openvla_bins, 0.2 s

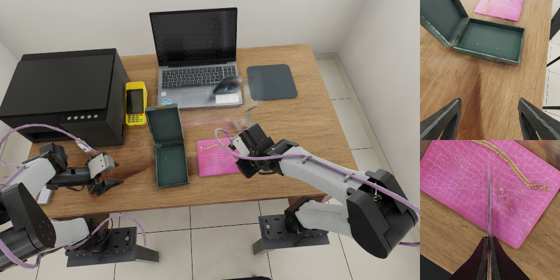R 118 81 846, -23 18 96, 78 -56 29, 3. L -307 111 809, 71 3 70, 40 80 -45, 60. Camera 858, -2 -47 -88

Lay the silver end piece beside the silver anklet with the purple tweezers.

148 128 147 132 121 126 3 128 128 128 128 128 128 170
